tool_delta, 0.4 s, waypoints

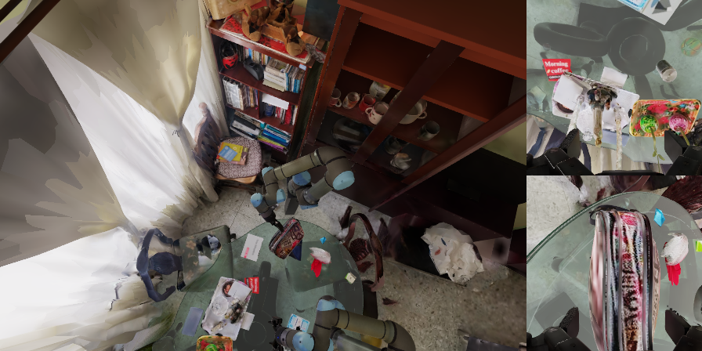R 95 1899 303, 44 80 -41, 58 -60 -55, 88. L 35 1642 -256, -44 90 -2, 4 -1 -100, 88. Camera 2058, 0 94 33, 100 0 0

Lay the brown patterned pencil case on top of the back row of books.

R501509576499501499500
